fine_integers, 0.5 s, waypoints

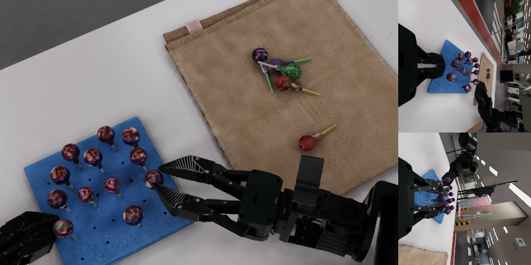R 461 -20 80, 70 72 -3, 70 -69 -17, 24. L 491 147 27, 29 -73 -62, -94 -34 -3, 0. Camera 236 38 745, 36 -19 -91, -46 -89 0
46062,-2047,7967,-17891,-5842,-16151,2438,49131,14708,2694,20039,-14307,10032,0

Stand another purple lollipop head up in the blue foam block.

45880,-2673,7482,-17973,-5862,-16111,0,48354,15342,1048,20365,-14248,9594,0
